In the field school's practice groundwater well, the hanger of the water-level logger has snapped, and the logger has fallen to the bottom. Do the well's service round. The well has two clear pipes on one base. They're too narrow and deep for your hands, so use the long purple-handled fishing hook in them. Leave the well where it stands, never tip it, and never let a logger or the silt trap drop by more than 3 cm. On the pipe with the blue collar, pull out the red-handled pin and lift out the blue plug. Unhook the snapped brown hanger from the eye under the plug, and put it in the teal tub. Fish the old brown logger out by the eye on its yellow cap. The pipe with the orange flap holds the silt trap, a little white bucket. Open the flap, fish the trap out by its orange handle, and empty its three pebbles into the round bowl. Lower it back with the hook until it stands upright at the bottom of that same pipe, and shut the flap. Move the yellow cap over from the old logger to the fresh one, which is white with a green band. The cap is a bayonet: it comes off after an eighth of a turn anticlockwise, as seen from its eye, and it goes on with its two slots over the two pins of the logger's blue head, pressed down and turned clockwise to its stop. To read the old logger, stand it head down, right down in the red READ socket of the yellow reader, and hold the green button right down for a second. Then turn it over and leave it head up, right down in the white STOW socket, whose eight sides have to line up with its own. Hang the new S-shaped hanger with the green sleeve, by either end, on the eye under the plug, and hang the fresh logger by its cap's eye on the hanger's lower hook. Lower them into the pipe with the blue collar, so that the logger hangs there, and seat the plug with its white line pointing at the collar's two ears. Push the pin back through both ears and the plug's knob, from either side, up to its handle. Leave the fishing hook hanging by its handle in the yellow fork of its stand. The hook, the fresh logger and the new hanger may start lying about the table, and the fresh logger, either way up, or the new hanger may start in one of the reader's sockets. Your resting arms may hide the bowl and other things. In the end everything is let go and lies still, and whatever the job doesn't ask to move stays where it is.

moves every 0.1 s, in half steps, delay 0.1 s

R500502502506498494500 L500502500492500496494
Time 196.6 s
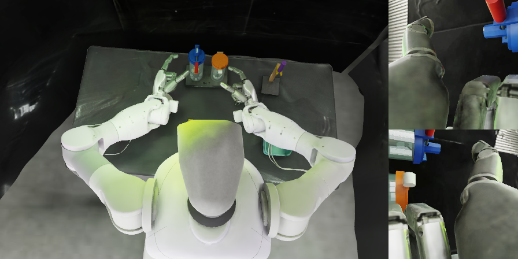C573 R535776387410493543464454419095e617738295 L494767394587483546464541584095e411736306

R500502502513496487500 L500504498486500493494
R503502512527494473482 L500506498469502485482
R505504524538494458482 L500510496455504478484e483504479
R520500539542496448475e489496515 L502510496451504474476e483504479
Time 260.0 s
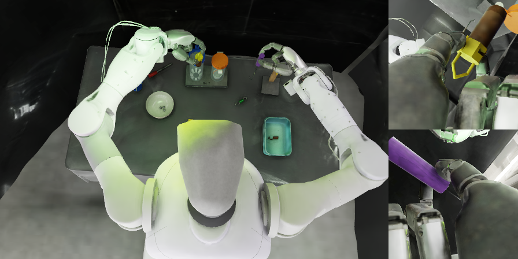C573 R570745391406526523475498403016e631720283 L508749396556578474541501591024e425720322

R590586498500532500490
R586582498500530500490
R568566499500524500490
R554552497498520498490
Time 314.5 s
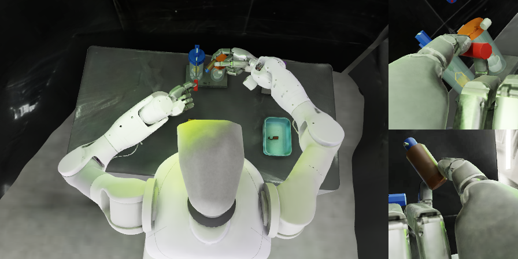C573 R524755394403496475523442422020e605730311 L506772379583488554518598494012e409750292

L502498532
L501498530
L501498526
L502498532e507484528
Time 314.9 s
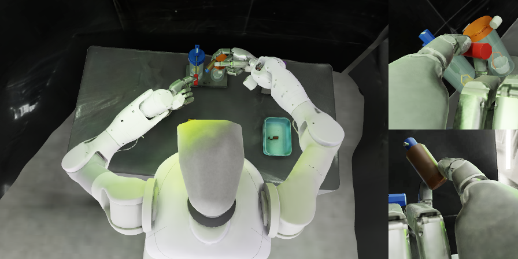C573 R524755394403496475523442422020e605730311 L506772385583488554518598494012e412749296

L504500540e512482531
L502498538
L502498534
L501498526
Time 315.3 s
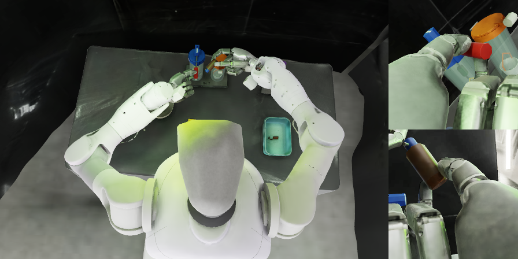C573 R524755394403496475523442422020e605730311 L506772393583488554518598494012e415747301

L503498518
L500498508
L500498502e496488506
Le496490506
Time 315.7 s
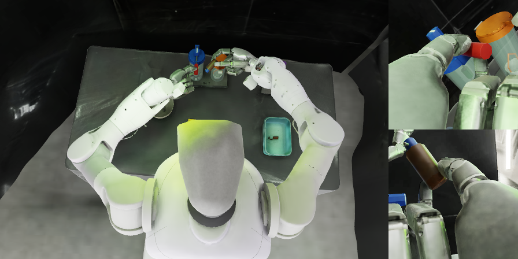C573 R524755394403496475523442422020e605730311 L506772395583488554518598494012e416747303

hold
hold
hold
hold
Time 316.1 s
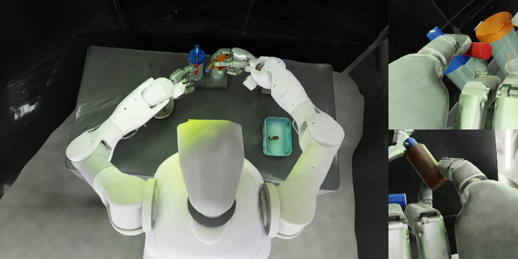C573 R524755394403496475523442422020e605730311 L506772395583488554518598494012e416746304

hold
R498500496494500506490 L500500504
R496500492487502513490 L500500508
R491504482469502523490 L500500508
R491504478457504532490 L500500508
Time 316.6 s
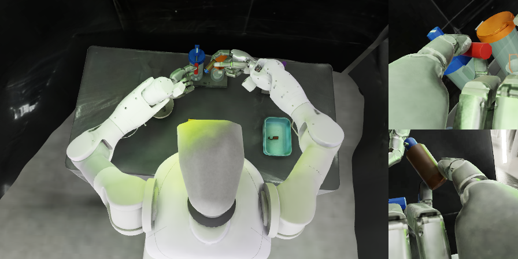C573 R523754393404482478528435429020e606733309 L506772397583488554518598494012e416746304

R499512472454504536490 L500500506502500502514
R507516472450506540490 L502500502502500502506e496486508
R514522467450506540490 L500500500500500500517e494484508
R520526463450504540490 L498500500498500500514
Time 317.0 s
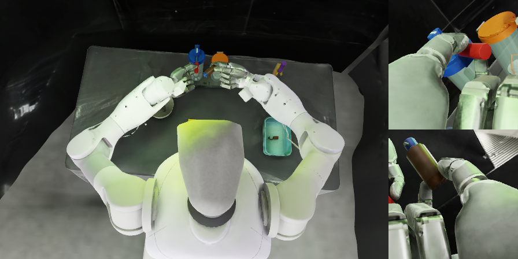C573 R523756387412453492545425451020e609738304 L507771397584488554517598495019e416745305

R518528459450502540490 L488502491500500500507
R516526453450502540490 L479506481
R506526450450504540490 L460508468500500502500
R498526448450504540490 L450506456502502504500
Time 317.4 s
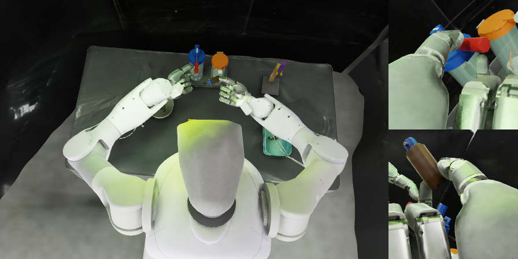C573 R527761376435427521570431481020e613745294 L502772393584488553517598495028e412743302

R488524449450502542490 L468498459521512517500
R480522449450502542490 L492490464537522528500
R476524457450504540490 L508482466546530536500
R476526465450504538490 L514480465552534540500e482456505
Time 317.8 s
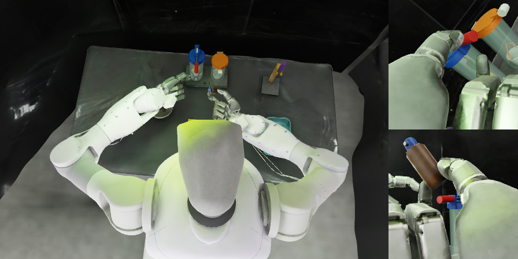C573 R523765366460424552589454502020e615751286 L500770385593494537499598519028e405737298

R481522475460502534490 L518476465554534539506e486458507
R485520481465502530490 L518472467554534539506
R489512486477502519490 L516472463554534537505
R492508492486502511490 L512472457554534537500
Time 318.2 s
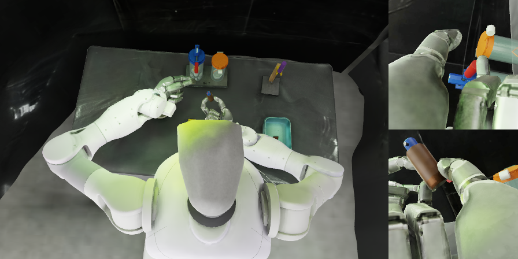C573 R520769362476434571597476509020e613755283 L504764377598513512482578560034e402730298

R498504498494500506490 L508470456554534539500
L504472456554534539500
L506476460552532538500
L510480465548530536500
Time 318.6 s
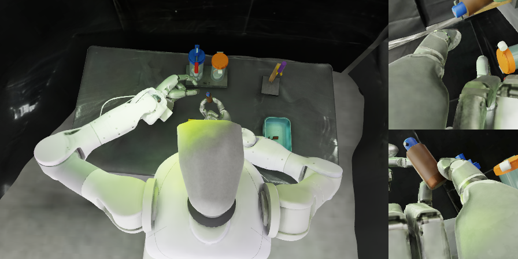C573 R520769362478435573597479510020e613756282 L506758367591540498484540590035e400724297

L511486475537524528500
L511490483531518523500
L508494490519512515500
L506496494510508510500
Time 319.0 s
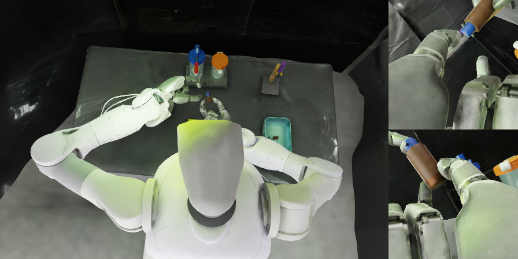C573 R520769362478435573597479510020e613756282 L508756363583556497492516598035e399721297

L502500496504504504500
hold
hold
hold
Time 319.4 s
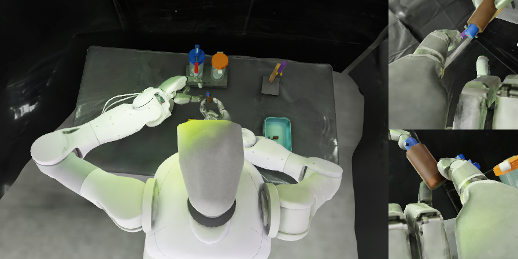C573 R520769362478435573597479510020e613756282 L509755363581558497494512599035e399721298

hold
hold
hold
L510508500498496502500
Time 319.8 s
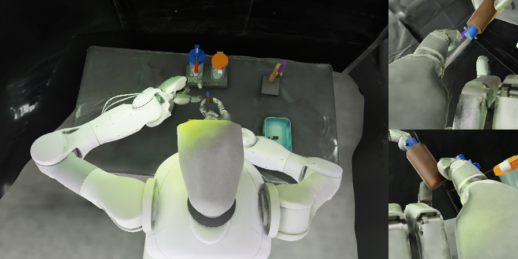C573 R520769362478435573597479510020e613756282 L509755363582558497494513599035e400721298

L520514499498492504500
L532520498498492504500
L540526498498490504500
L532522496
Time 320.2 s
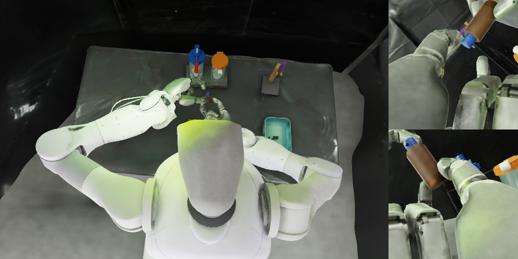C573 R520769362478435573597479510020e613756282 L515760363580560502487514598035e403722302

L520514497
L508506502500500500490e507488512
L502502500500500500490e502482508
L500496502500500500482
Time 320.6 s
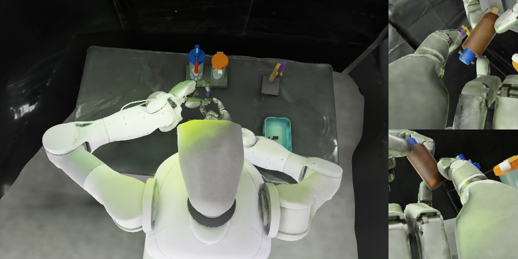C573 R520769362478435573597479510020e613756282 L517762362579561502487515598029e405723305

L500498500500500500486
L500500500500500500483
L500500500500500500483
L500500500500500500483
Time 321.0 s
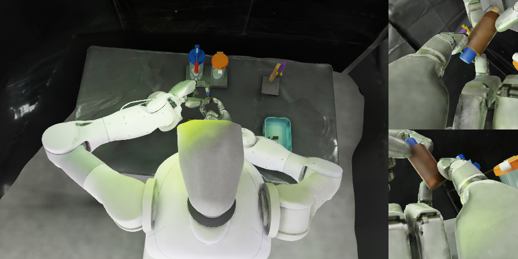C573 R520769362478435573597479510020e613756282 L517761362580561502487515598020e405721305

Le500490504
Le500490504
hold
hold
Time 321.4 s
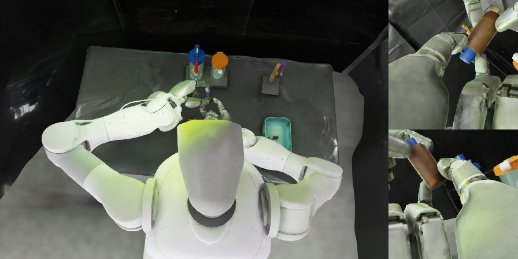C573 R520769362478435573597479510020e613756282 L517761362580561502487515598020e405721306

hold
hold
hold
hold
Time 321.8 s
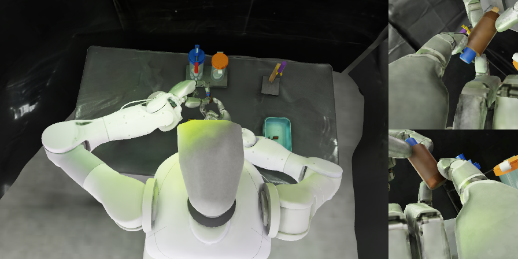C573 R520769362478435573597479510020e613756282 L517761362579561502487515598020e405720306

hold
R500500500500500500514
R500500500500500500509
R498500500500500500519
R498500500500500500512
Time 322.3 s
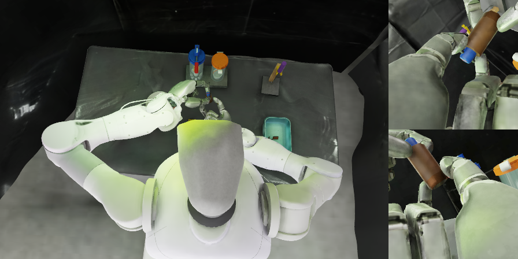C573 R520769362478435573597479510028e613756282 L517761362580561502487515598019e405720306

R503510488500500500506
R507522478 Le502484506
R516524457 Le502482506
R525522443504498500500
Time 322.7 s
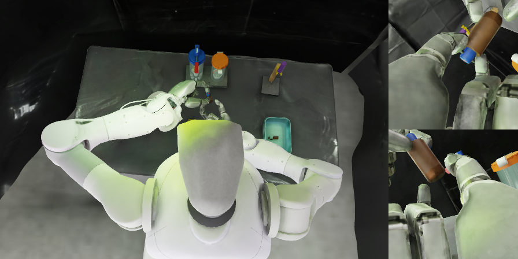C573 R521773357478435573597479510035e615755279 L517761362580561502487515598019e406719306

R554492453508494498500 L506510496502502502490
R577460468508494498500 L510522490502504504490
R590480504496510496500 L521544477504508506490
R596510530484526497500 L529564469506512510490
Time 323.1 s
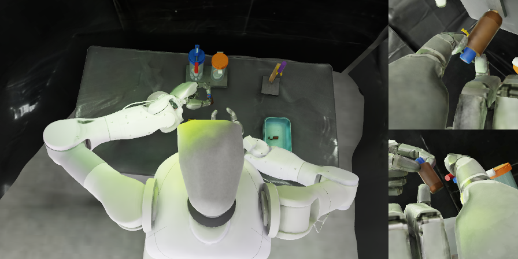C573 R534770351476433570597477511035e623748273 L519765361578562501489513599019e407720308

R582508506484516495500 L538582458507518514490e540502538
R571500479486500495500 L542592454509520514490e550504544
R551500482490496494500 L542584458511520514490
R532500490494496496500 L538582460509518514490
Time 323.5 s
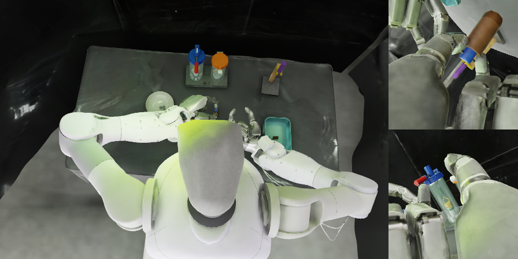C573 R551771351479442579596474506035e630738266 L528785351571570495502505600019e416724315

R512500495 L529566469506512510490
L521552473504510508490
L513534483504506506490
L506522490504504504490e523490517
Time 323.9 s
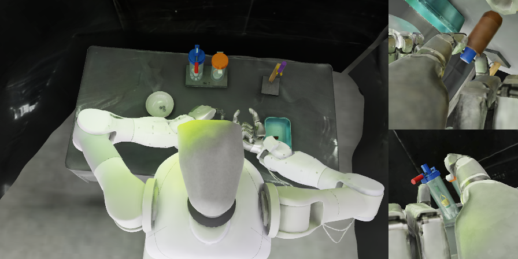C573 R553770350478443580596474507035e632735265 L534796345566574492509502600019e423728319

L500510496e515484513
hold
L496500504
L496502504
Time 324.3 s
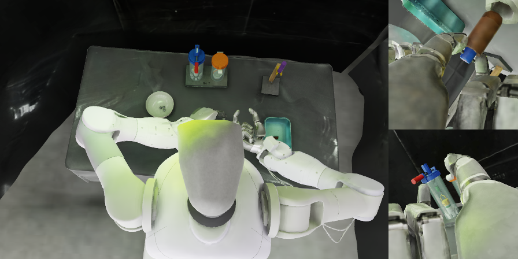C573 R553771350478443580596474508035e632735265 L534797345566575492510501599019e426727321

L494502502
hold
hold
hold
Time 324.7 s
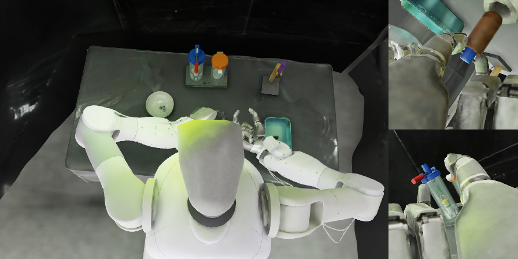C573 R553771350478443580596474508035e632735265 L534797345566575492511501599019e426726321

hold
L498504500498500504490
L498508498496500508490
L498508498
L500508500
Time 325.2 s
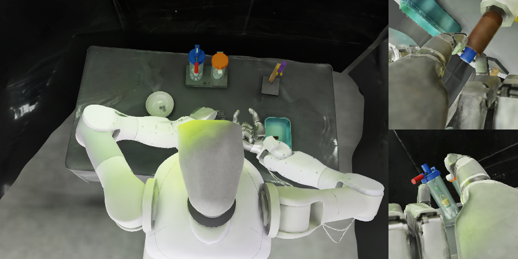C573 R553771350478443580596474508035e632735265 L534798345563577491510503599019e426726321

L500508500
L500508498e510490508
L500504498e510488508
hold
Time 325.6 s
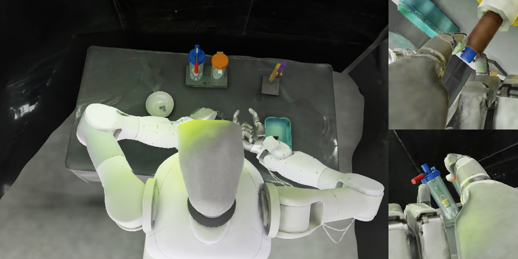C573 R553771350478443580596474508035e632735265 L534800345563577491510503599019e427725322

hold
hold
L500512500
L500524500
L498532498
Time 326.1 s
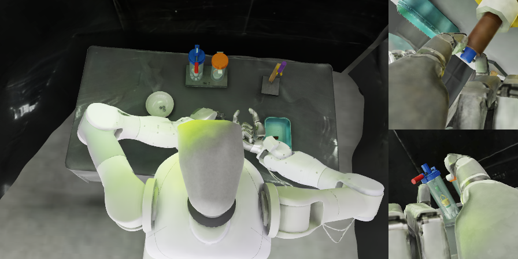C573 R553771350478443580596474508035e632735265 L534801345563577491510503599019e428726322

L500534498
L500528498
L500520498
L500510500500500498505
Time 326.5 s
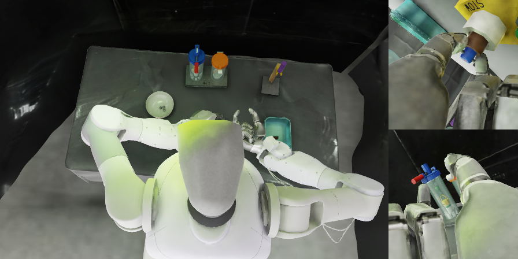C573 R553771350478443580596474508035e632735265 L533808345563577491510503599019e430729323

Le508494506
L500502500500500500514e508490508
L500502500500500502510
L500502500500500502515
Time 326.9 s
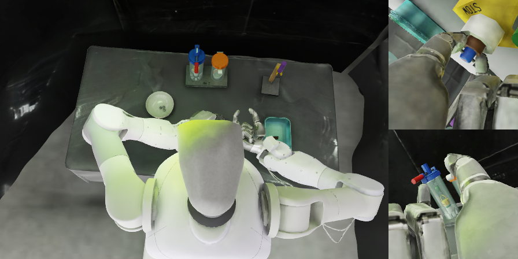C573 R553771350478443580596474508035e632735265 L534808345563577492510503599025e431728323

L500500500500500500512
L492490500500500500506
L484482501
L470464505
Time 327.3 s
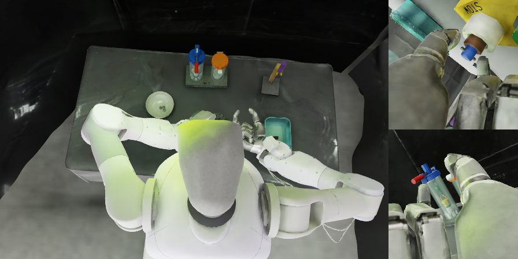C573 R553771350478443580596474508036e632735265 L532806345563577491510503599036e428726322

L458448508
L457430512500502500500
L459420514498504498500
L461416518
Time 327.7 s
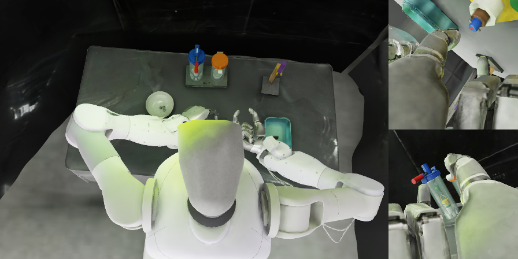C573 R553771350478443580596474508036e632735265 L525794346563577490512503599036e420718319

L461418516500504500500e454442468
L469432512e465452472
L475444511500502500500
L484466507
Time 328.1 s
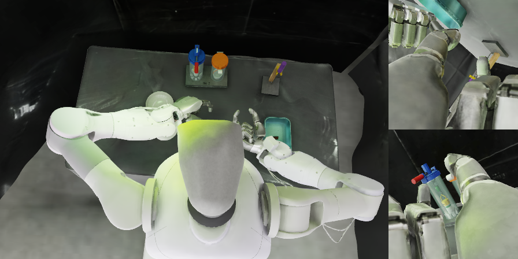C573 R553771350478443580596474508036e632735265 L517779349563576487515504599036e411709313

L490480506
L496490502
hold
hold
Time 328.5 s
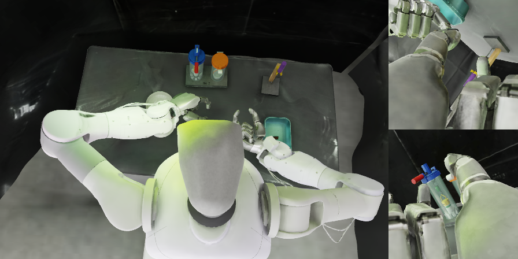C573 R553771350478443580596474508036e632735265 L516775349564576487515504599036e408706310

hold
hold
hold
hold
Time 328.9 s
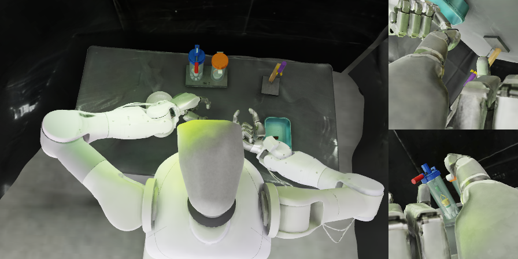C573 R553771350478443580596474508036e632735265 L516774350564576487515504599036e408706310

hold
hold
hold
hold
